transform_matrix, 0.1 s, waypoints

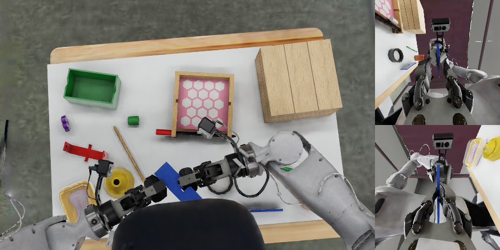R 247 0 220, -21 98 0, 0 0 -100, 6. L 242 49 218, 42 -91 0, -1 0 100, 25. Camera 186 -9 1345, 17 -1 -99, -8 -100 0
right matrix: 0.977 0.004 -0.214 0.247 0.214 0.003 0.977 0.000 0.005 -1.000 0.002 0.220; gripper: 0.006
left matrix: 0.906 -0.005 0.423 0.242 0.423 -0.004 -0.906 0.049 0.006 1.000 -0.001 0.218; gripper: 0.025

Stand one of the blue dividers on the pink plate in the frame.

right matrix: 0.976 0.005 -0.217 0.246 0.217 0.005 0.976 0.000 0.006 -1.000 0.003 0.221; gripper: 0.000
left matrix: 0.906 0.002 0.424 0.232 0.424 -0.003 -0.906 0.064 -0.001 1.000 -0.003 0.219
